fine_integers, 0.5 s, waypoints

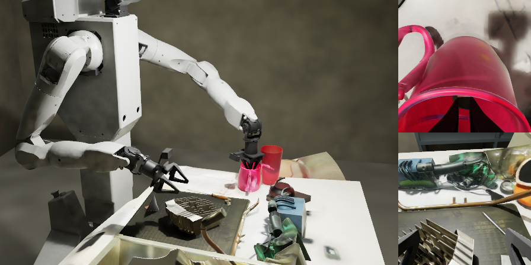R 447 -247 199, 93 0 -36, 0 -100 1, 89. L 592 208 79, 1 0 -100, -81 59 -1, 11. Camera 997 -1600 931, -31 88 -34, 94 34 0
44700,-24690,19868,25865,62,17683,8895,59249,20843,7851,-14254,27872,-59,1112

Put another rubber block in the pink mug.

44802,-24593,20048,25864,64,17682,8895,59535,20702,7859,-14170,27867,-58,2641
